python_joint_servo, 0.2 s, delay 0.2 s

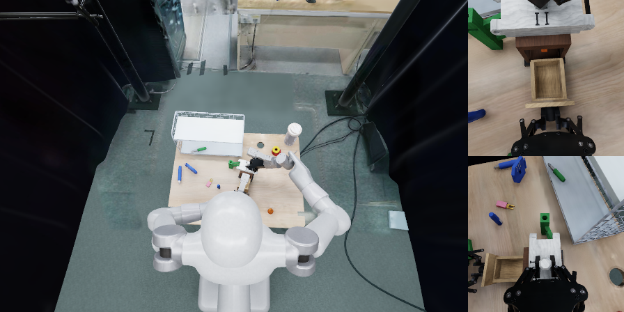R joints 38 39 -59 -78 23 19 45, 460 -66 131, 18 69 -70, 97 -25 1, 17. L joints -27 19 84 -97 -84 18 69, 315 -31 47, 48 -13 -87, -26 -97 0, 15. Camera -17 -4 1415, 38 2 -92, 3 -100 -1
right.servo_j([0.671, 0.681, -1.022, -1.368, 0.408, 0.340, 0.791])
right.gripper.move(0.017)
left.servo_j([-0.476, 0.328, 1.464, -1.698, -1.467, 0.319, 1.209])
left.gripper.move(0.015)

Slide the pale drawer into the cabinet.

right.servo_j([0.671, 0.680, -1.025, -1.365, 0.406, 0.342, 0.792])
right.gripper.move(0.000)
left.servo_j([-0.477, 0.342, 1.465, -1.702, -1.448, 0.322, 1.194])
left.gripper.move(0.000)
